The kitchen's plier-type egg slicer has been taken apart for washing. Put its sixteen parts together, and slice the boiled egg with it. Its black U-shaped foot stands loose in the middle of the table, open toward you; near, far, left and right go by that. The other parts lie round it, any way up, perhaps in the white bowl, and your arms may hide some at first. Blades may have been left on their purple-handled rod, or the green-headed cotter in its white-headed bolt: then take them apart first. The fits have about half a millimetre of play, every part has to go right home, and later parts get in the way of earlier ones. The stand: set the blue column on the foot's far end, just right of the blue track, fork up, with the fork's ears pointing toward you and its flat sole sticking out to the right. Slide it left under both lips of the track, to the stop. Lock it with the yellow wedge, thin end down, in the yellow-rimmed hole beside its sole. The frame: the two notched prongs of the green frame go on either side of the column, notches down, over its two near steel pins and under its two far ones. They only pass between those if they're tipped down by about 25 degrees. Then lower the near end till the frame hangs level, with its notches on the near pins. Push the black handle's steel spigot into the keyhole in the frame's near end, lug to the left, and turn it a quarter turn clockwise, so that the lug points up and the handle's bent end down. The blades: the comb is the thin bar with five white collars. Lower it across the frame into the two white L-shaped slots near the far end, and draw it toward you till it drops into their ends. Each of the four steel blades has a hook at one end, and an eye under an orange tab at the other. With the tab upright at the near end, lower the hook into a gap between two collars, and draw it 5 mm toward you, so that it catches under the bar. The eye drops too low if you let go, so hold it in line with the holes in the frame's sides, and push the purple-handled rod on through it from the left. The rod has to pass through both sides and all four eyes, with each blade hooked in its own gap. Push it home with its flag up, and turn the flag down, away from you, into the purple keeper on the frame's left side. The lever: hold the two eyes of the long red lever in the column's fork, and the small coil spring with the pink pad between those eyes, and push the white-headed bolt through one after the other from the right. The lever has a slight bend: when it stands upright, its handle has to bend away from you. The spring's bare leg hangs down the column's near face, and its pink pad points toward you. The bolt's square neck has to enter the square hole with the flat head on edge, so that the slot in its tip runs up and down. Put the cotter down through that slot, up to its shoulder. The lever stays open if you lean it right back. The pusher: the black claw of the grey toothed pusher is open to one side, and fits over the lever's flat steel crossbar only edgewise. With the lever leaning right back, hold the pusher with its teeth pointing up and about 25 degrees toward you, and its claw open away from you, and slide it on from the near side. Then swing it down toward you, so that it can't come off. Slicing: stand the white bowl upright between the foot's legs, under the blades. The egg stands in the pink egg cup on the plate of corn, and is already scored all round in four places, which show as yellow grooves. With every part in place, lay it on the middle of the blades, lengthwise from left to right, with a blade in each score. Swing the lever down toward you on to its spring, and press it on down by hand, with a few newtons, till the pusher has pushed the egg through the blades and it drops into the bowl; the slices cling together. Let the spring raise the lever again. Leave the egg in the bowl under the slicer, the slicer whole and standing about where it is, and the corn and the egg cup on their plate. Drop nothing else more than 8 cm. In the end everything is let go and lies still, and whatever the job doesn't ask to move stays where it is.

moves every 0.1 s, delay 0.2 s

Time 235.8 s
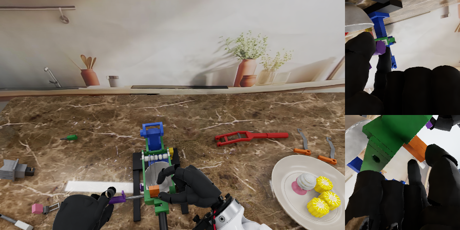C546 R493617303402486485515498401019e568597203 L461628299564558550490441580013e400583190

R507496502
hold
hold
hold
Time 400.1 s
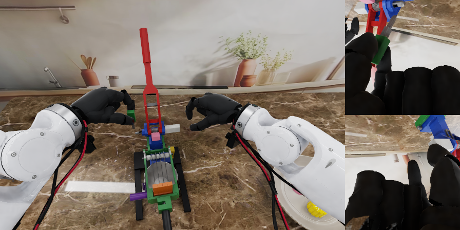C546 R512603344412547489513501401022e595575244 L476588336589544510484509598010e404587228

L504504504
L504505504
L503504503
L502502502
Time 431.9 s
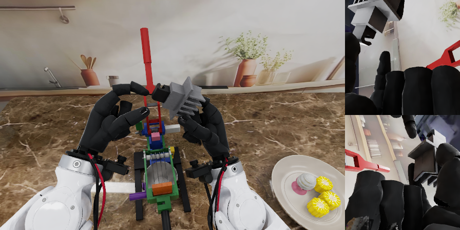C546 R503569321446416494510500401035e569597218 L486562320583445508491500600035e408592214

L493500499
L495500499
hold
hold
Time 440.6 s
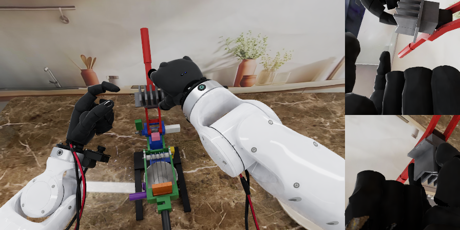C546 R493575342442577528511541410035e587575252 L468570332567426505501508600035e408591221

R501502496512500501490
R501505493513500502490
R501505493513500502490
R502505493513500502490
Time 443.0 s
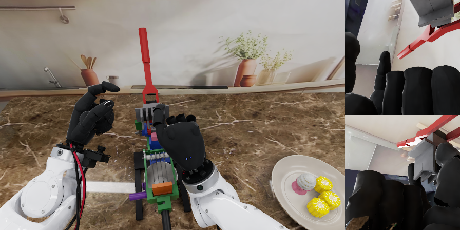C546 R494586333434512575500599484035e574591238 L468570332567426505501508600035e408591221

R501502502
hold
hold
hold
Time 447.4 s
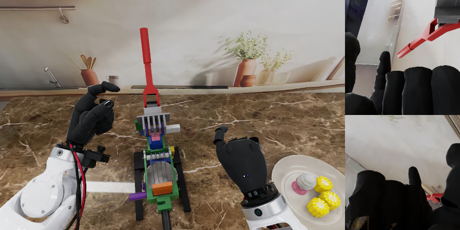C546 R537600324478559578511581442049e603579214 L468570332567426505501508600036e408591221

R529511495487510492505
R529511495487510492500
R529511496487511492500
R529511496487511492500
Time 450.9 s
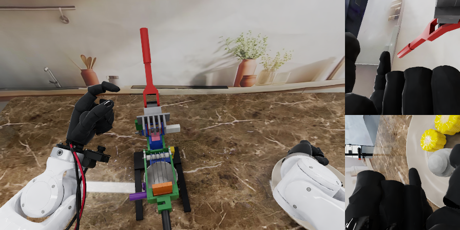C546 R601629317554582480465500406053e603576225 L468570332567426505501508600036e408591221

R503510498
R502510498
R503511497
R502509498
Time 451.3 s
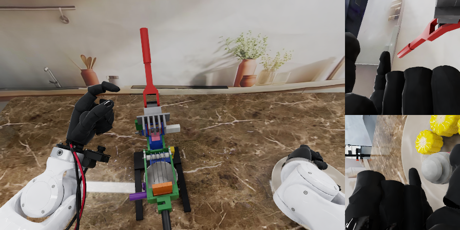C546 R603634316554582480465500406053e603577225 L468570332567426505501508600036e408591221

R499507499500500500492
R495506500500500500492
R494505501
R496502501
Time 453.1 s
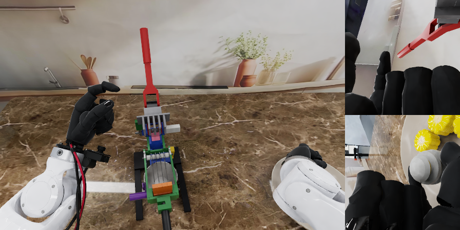C546 R599630316551584480466498406041e603576225 L468570332567426505501508600036e408591220

R475495502502497512490 L510523476499503508500
R474496502502497513490 L510522475499503508500
R473496502501496513490 L511523474499503509500
R475495503502497512490 L510522476499503509500
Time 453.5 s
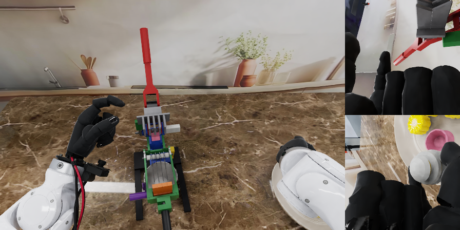C546 R589625317536592483470494405041e604575224 L471577325574433503503508600036e405590216

R475495502502497512490 L510522475499504508500
R473496502501497513490 L510523474499504509500
R474496502501497513490 L510522476499503509500
R475496502502497513490 L510522476499503508500
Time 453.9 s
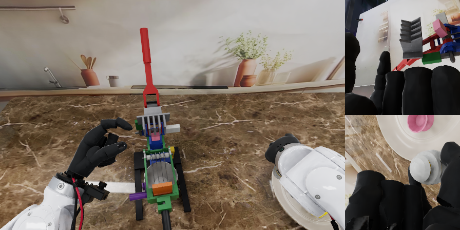C546 R578624318519597486476491403041e604576223 L475586315583444500507509599036e402588211

R474496502502497513490 L511523474499503509500
R475497502501497512490 L510522475499503508500
R472496503502496514490 L506512486499502504500
R468496503502496516490 L502503495
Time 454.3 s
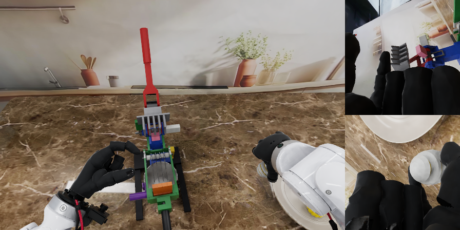C546 R567623319501599488483489402041e603577222 L479595305589455497509511599036e400586206

R477497501501497511490
R476497501501497511490e498501500
R470496502501497515490e497503500
R478497502501498511490
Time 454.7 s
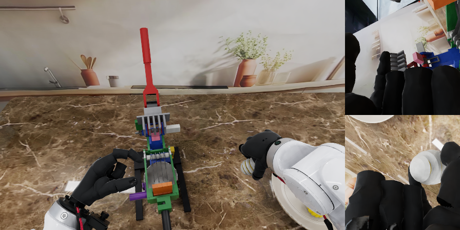C546 R556622320482598490491488401041e601579221 L480597303590457496510512599036e399586204

R478498503502497511490
R470498502501496515490
R477499501500497511490
R478498502501498511490
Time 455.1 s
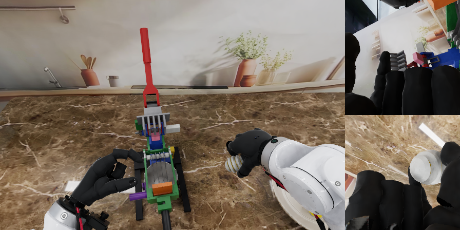C546 R544620321464593490498489401041e599581221 L480597303590457496510512599036e399586204

R471497503502497515490
R477499501501497511490
R478500501500497511490
R470498503501496515490
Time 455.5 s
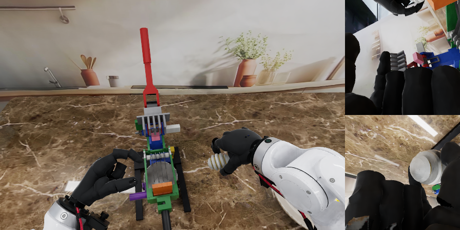C546 R533619321448585490504491401041e596584221 L480597303590457496510512599036e399586204

R477499502501498512490
R477500502501498511490
R470499502501496515490
R476499501500497512490
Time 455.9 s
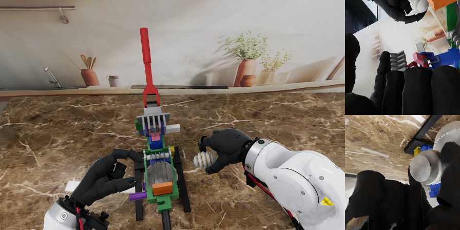C546 R523618322434574488510494401041e591587221 L480597303590457496510512599036e399586204

R477500501500498510490
R469499502501497512490e488506506
R472500500501497511490e490504506
R476504498501498505490
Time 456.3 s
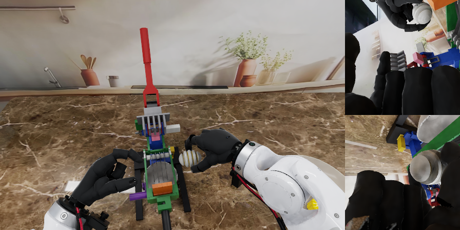C546 R512618323422561486515497401041e586590221 L480597303590457496510512599036e399586204

R477506496
R476506495
R486503498
R489503499
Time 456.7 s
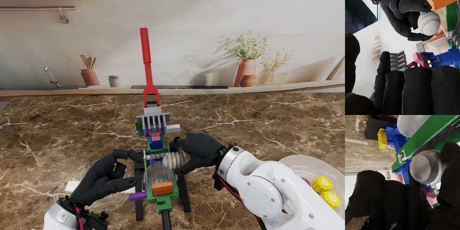C546 R501619322418556485518499402041e582592223 L480597303590457496510512599036e399586204

R490503500
R489503498
R492502499
R493502500
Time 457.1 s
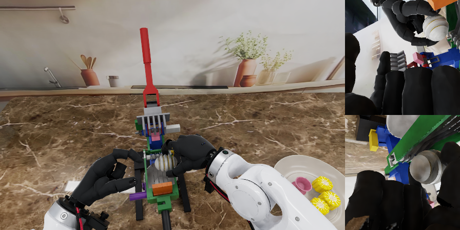C546 R497621321418555485518499402041e579593223 L480597303590457496510512599036e399586204

R493502500
R493502500
R494503500
R495502500
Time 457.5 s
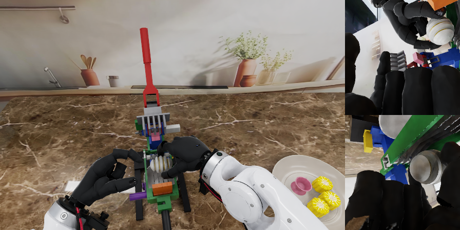C546 R494622321418555485518499402041e577594223 L480597303590457496510512599036e399586204

R497501501
hold
hold
hold
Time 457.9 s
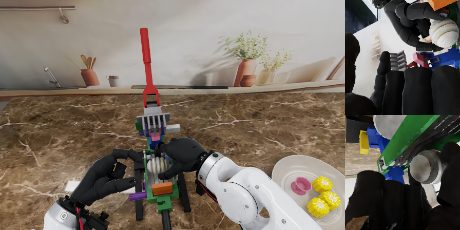C546 R492623320418555484518499402041e576594224 L480597303590457496510512599036e399586204

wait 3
R500503500500499500490
R501505501500498500490
R501506501
R501504501499499501490
R500504500
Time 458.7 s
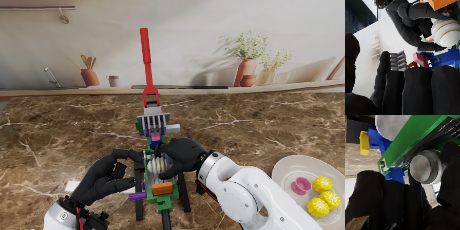C546 R492624321419556484519499402041e576594224 L480597303590457496510512599036e399586204

R500503500
R500504500
R501505500
R501504499
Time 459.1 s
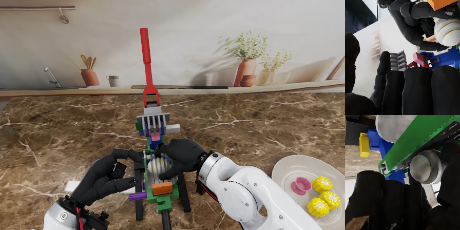C546 R492625321418555483520499402041e576594225 L480597303590457496510512599036e399586204

R502503499
R502503499
R502503499
R502503499
R502503499
R502503499
R501503499
R500500500
hold
R500499500
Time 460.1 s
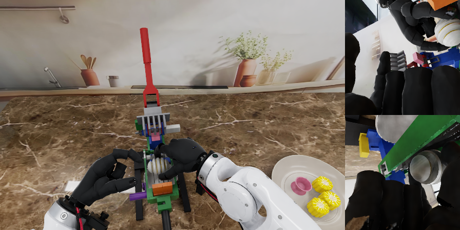C546 R492625321418554483520499402041e576594225 L480597303590457496510512599036e399586204

R499499501
hold
hold
hold
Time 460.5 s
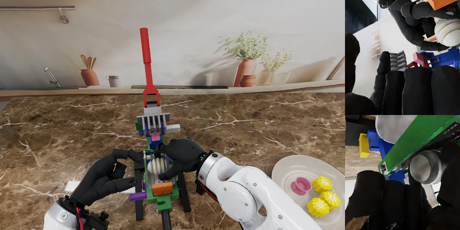C546 R492625321418555482520499402041e576594225 L480597303590457496510512599036e399586204

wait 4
R501498500
R502498499
R501498499
hold
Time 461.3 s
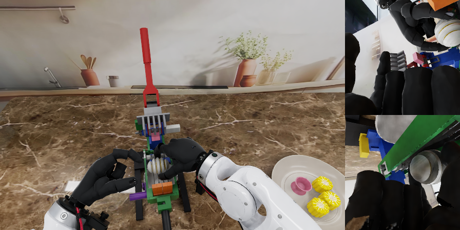C546 R492625321418555482520498402041e576594225 L480597303590457496510512599036e399586204

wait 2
R501499500501500501514
R501499500501500501508
R500499500500500501508
hold
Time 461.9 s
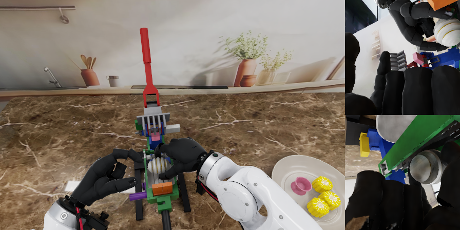C546 R492625321418555483520499402041e576594225 L480597303590457496510512599036e399586204

hold
hold
R501498500500500500505
R503497501500500500505
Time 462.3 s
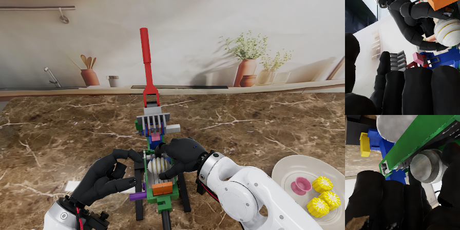C546 R492625321418554483520499402042e576594225 L480597303590457496510512599036e399586204

R510489502
R516482502
R523472504
R528466504
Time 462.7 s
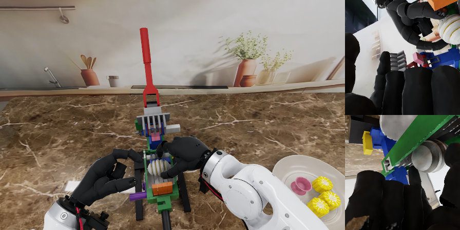C546 R495622322418554483520498402046e578593225 L480597303590457496510512599036e399586204

R519477504
R506491502
hold
hold
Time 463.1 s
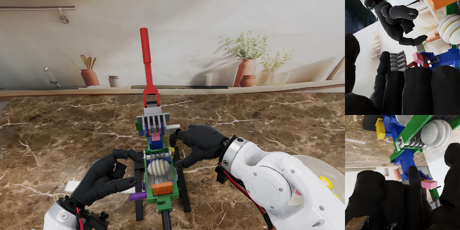C546 R503613323418554483519499402046e583591224 L480597303590457496510512599036e398585204

R507502498498498500500 L491491509497499501500
R515505496495496501500 L482483517494499501500
R521507499494497501500 L478477519495499501500
R522507500495497500500 L480476520495499502500
R521507499495497500500 L480476521494499502500
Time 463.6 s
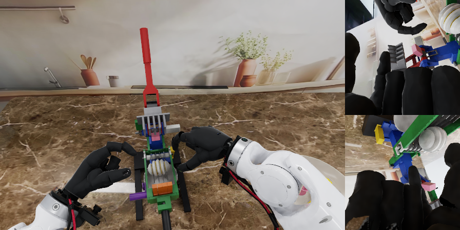C546 R506614321418552477523494403046e585590225 L476593307590457500509519598036e395583206

R521506499494498501500 L480475521495499501500
R521506499494497501500 L484477524494499502500
R522507499494497500500 L487478528493499502500
R521507499494498500500 L489478528494499502500
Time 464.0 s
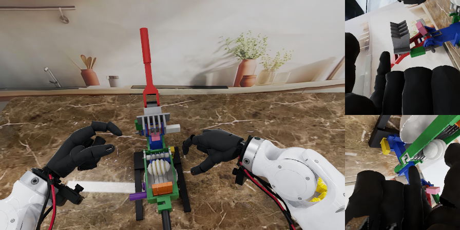C546 R513616320418548469529487405046e589588225 L468585315591459506507529595036e389577209

R513504500497499500500 L492480530494499502500
R506501502 L496481533493499502500
R501499502 L496482534493498501500
L499484533493498501500
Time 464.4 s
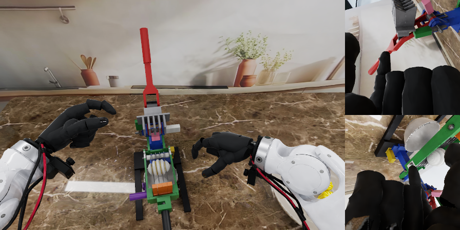C546 R520618319419546463531481407046e591586226 L464578327592463511505540592036e387575216

L502486534492499501500
L503485534492499501500
L507488534493498502500
L512492533493499502500
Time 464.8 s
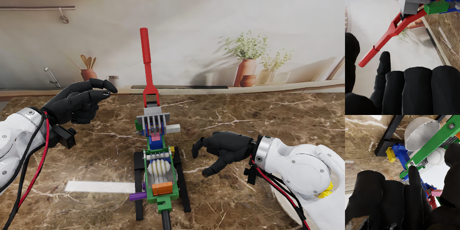C546 R520618319419546463531481407046e591586227 L464573340593467518502551586036e390576228

L514494530493499501500
L509495520496499500500
L508497516497500500500
L508500515496500501500
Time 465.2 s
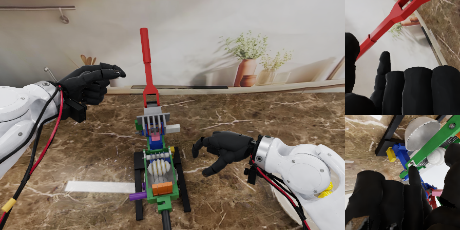C546 R520618319419546463531481407046e591586227 L468570352593471523499559581036e396576240

L509499515497499501500
L508499512498499501500
L506500510498500500500
L504500508498500500500
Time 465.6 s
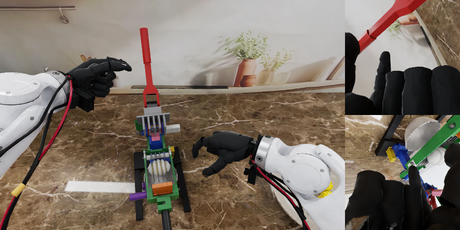C546 R520618319419546463531481407046e591586227 L471569358593473525497563578036e399575246

L504500507
L505500507498500500500
L504500507
L504500506498500500500
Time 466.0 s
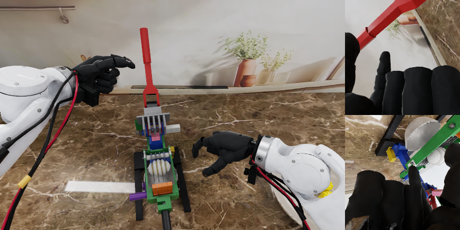C546 R520618320419546463531481407046e591586227 L473569361593474526497565576036e401575249

L503500503
hold
hold
hold
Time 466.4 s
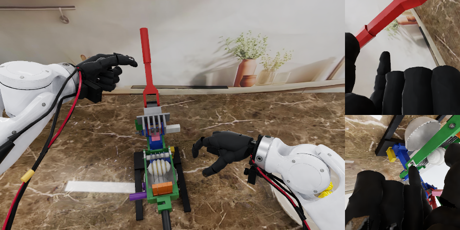C546 R520618320419546463531481407046e591586227 L474569363593474527497566575036e403574251

L513498504
L526495508
L527493508
L519493507
L509491500505502502490
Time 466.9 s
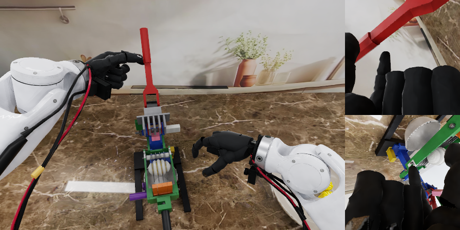C546 R520618320419546463531481407046e591586227 L481568365593474526497566575036e406575254

L505488492509503503490
L503487482513505504500
L505487474516506505500
L505490470517506506500
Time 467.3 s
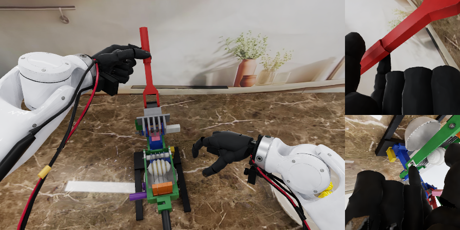C546 R520618320419546463531481407046e591586227 L484564364594475521498559581028e407574255

L506491469517506506500
L506493469516506506500
L505495469516506507500
L505497469516506507500
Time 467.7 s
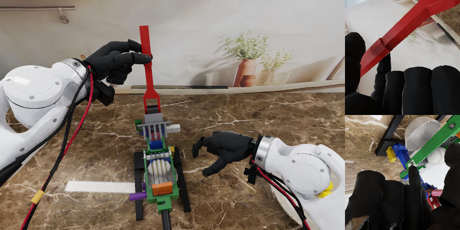C546 R520618320419546463531481407046e591586227 L486559352598479508501538593028e401574249

L506499469516505507500
L506501468516505507500
L506502468516505507500
L505504469516504508500
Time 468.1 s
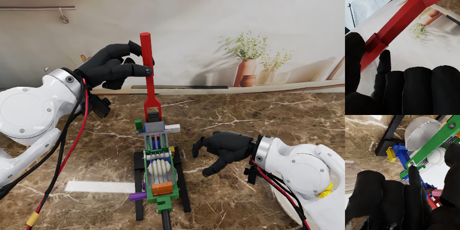C546 R520618320419546463531481407046e591586227 L488557340599489496505514599028e395573243

L505506469516504508500
L505508470516504508500
L505510470516504508500
L505512471515503508500
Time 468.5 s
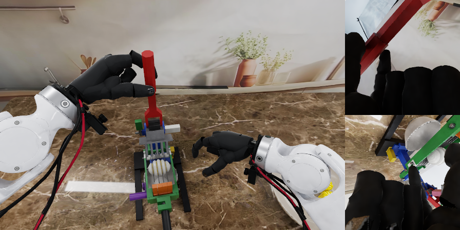C546 R520618320419546463531481407046e591586227 L490558328599502490510490599028e389571237

L505513472515503508500
L505514472515502509500
L505515473516502509500e495500485
L505517473516502508500e496501486
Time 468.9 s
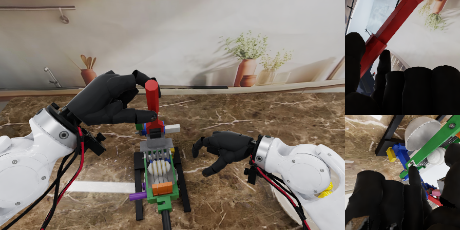C546 R520618320419546463531481407046e591586227 L491563317598517489517469593028e386569232

L503517476515501507500
L503518478514501508500
L503517481512501507500
L502513487509500505500
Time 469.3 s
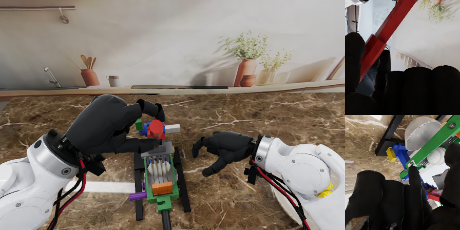C546 R520618320419546463531481407046e591586227 L493569307595532493523449583028e384569227

L502511489507500504500
L502509491506500503500
L502509492505500502500
L501508493504500502500
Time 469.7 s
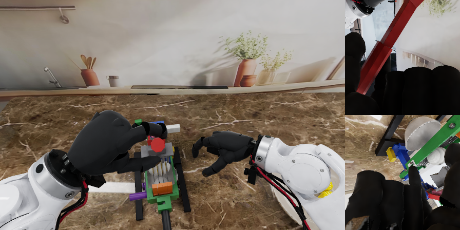C546 R520618320419546463531481407046e591586227 L494574302592539498527440575028e383569225

L501508494504500502500
L501507495504500502500
L500507495503500502500
L500507495503500501500
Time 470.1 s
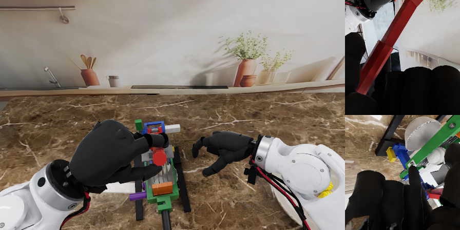C546 R520618320419546463531481407046e591586227 L494577300591542501529436571028e383569224

L500505497
L500503499
hold
hold
